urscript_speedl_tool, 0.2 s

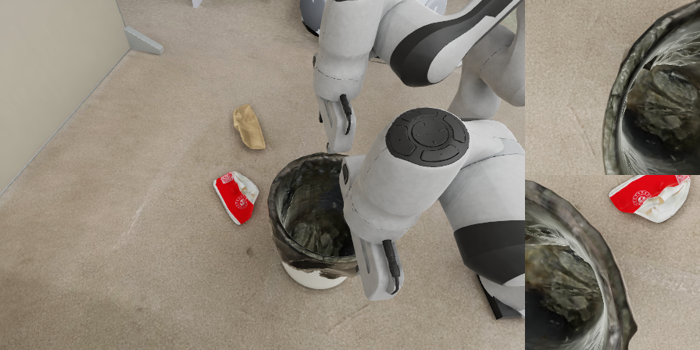R 132 518 478, -1 100 -7, -7 7 100, 78. L 151 517 229, -1 100 6, -7 -6 100, 78. Camera 867, -1 82 58, 100 1 0

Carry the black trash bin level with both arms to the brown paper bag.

speedl(in_tool([0.000, -0.004, -0.001, 0.02, -0.02, -0.02]), a=5) # right
rq_move(0) # right
speedl(in_tool([0.000, 0.000, -0.002, -0.01, -0.01, 0.00]), a=5) # left
rq_move(1) # left
